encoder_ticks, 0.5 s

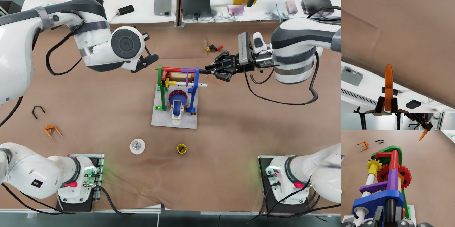R joints 37 -16 -2 -144 87 139 -119, 391 -116 322, 9 87 -48, 100 -9 3, 16. L joints -25 -6 -15 -127 51 139 74, 522 196 342, 66 14 -74, -42 88 -21, 8. Camera -10 28 930, 33 2 -94, 0 -100 -3
2469,1869,2021,412,3038,3635,698,16,1758,1978,1878,603,2625,3629,2893,8

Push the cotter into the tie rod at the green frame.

2468,1869,2021,412,3038,3635,698,0,1723,1951,1858,598,2653,3676,3031,0
